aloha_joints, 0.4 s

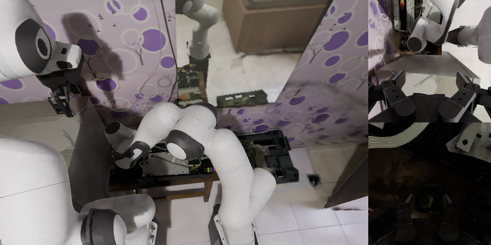R joints 39 35 16 -112 -16 145 88, 355 273 30, 1 0 -100, -93 -38 -1, 48. L joints 2 -37 6 -101 4 65 54, 269 303 628, 0 0 -100, -100 0 0, 85. Camera -193 -4 1135, 57 -4 -82, -10 -99 -3
[0.036, -0.639, 0.108, -1.759, 0.075, 1.126, 0.943, 1.00, 0.688, 0.609, 0.273, -1.956, -0.278, 2.533, 1.538, 0.56]

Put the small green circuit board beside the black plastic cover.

[0.036, -0.639, 0.108, -1.759, 0.074, 1.126, 0.943, 1.00, 0.666, 0.527, 0.298, -1.989, -0.249, 2.487, 1.519, 0.57]
